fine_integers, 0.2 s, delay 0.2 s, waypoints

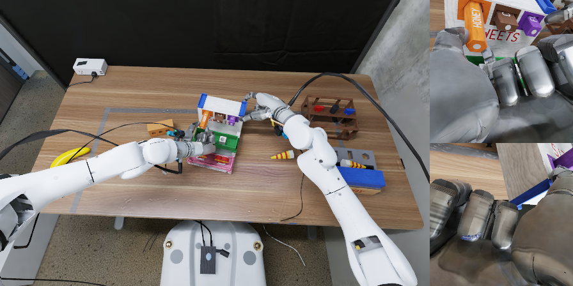R 659 -110 144, 12 49 -87, -97 22 -1, 64, tips -70 -129 231, -69 -207 231, -28 -145 132, -7 -147 129, 13 -153 122. L 611 48 121, 98 -22 0, -19 -84 -50, 21, tips -65 152 217, -66 183 218, -33 152 123, -12 153 120, 8 159 113. Camera 157 1 848, 46 0 -89, 1 -100 0
65872,-10971,14402,-16810,21046,4432,6433,-7045,-12897,23121,-6911,-20734,23132,-2818,-14524,13173,-717,-14681,12909,1256,-15292,12211,61081,4835,12094,-19387,7627,-20533,2105,-6500,15208,21673,-6614,18317,21804,-3263,15177,12252,-1158,15324,12017,834,15947,11316

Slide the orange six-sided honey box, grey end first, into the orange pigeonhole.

65874,-11171,14402,-16825,21097,4606,4988,-7035,-12904,23121,-6908,-20729,23133,-2817,-14520,13177,-716,-14681,12910,1256,-15293,12210,62889,3851,12494,-19377,7654,-20668,547,-6506,15195,21678,-6615,18319,21804,-3263,15177,12252,-1159,15325,12016,834,15948,11316
